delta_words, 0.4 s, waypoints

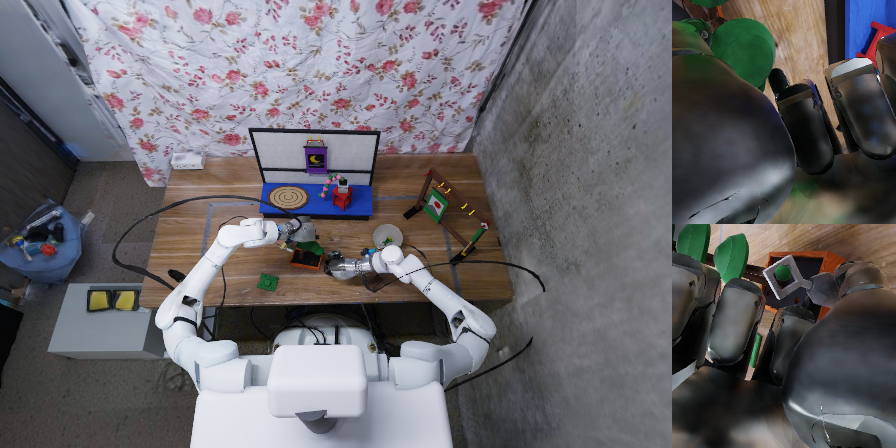R 0 1315 558, -36 64 68, 89 2 46, 19, tips 3 -157 237, 3 -186 239, 9 -149 145, 31 -152 139, 49 -153 126. L -109 1214 589, -14 97 21, 82 0 57, 52, tips -37 142 229, -38 208 227, -17 159 128, 3 162 122, 21 171 111. Camera 1379, 1 88 48, 100 -1 0

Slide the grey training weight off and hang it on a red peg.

R right 9 up 6 near 1 tipnear 2 tipright 4 close 17t500501500 L left 4 down 3 away 2 ccw 1 close 16t500500500i500499500
